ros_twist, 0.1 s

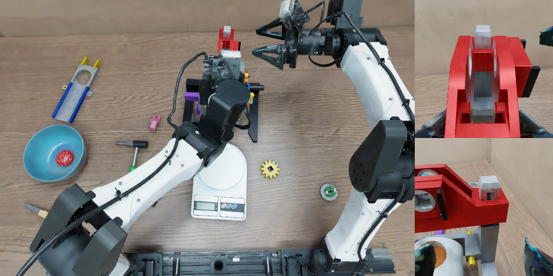R 500 -103 270, 23 94 -25, 97 -24 1, 60. L 438 -17 256, 96 -11 -25, -11 -99 1, 36. Camera 65 26 792, 35 0 -94, -3 -100 -1

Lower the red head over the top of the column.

right_twist: {linear: {x: 0.000, y: 0.000, z: 0.000}, angular: {x: 0.00, y: 0.00, z: 0.00}}
right_gripper: {position: 0.061}
left_twist: {linear: {x: 0.003, y: 0.005, z: -0.015}, angular: {x: 0.05, y: 0.06, z: 0.01}}
left_gripper: {position: 0.000}
